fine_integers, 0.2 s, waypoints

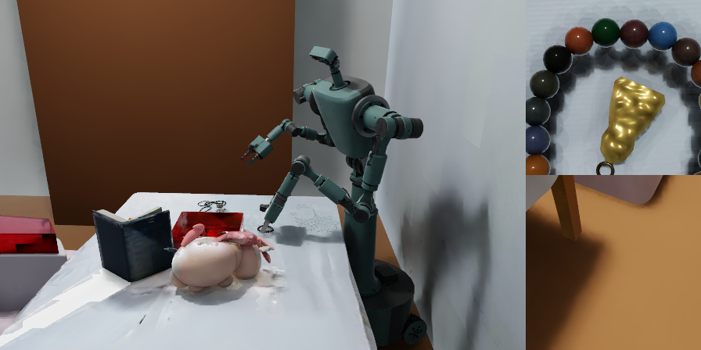R 321 -416 86, 78 0 -63, 1 -100 2, 86. L 448 200 24, 38 -24 -90, -53 -85 0, 60. Camera 1020 1740 837, -32 -88 -34, -94 34 0
32134,-41628,8590,28215,370,13452,8590,44792,20049,2442,28223,-8145,6626,5998

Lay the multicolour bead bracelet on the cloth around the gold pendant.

32244,-41827,8641,28212,355,13479,8590,44699,20032,1862,28249,-8151,6652,1964
